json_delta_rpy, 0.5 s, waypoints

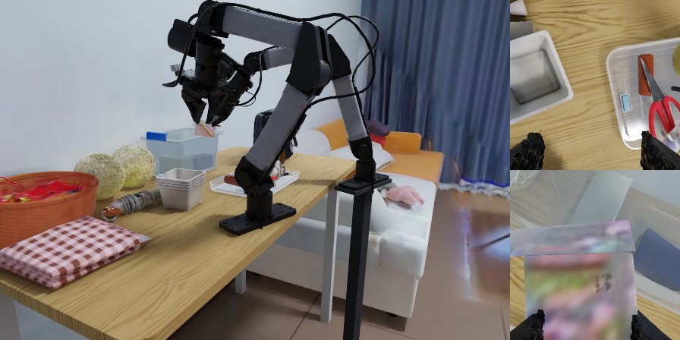R 384 101 180, 46 39 -80, 69 -72 4, 41. L 186 253 241, 39 -16 -91, 12 -97 23, 57. Camera -598 780 349, 72 -64 -26, -67 -75 0

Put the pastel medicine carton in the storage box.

{"right": {"position": {"x": 94.2, "y": 59.2, "z": 7.6}, "rotation": {"roll": 6.9, "pitch": 1.0, "yaw": -25.1}, "grip": 0.40}, "left": {"position": {"x": -9.9, "y": -9.9, "z": 3.3}, "rotation": {"roll": -1.6, "pitch": -2.1, "yaw": -2.4}}}
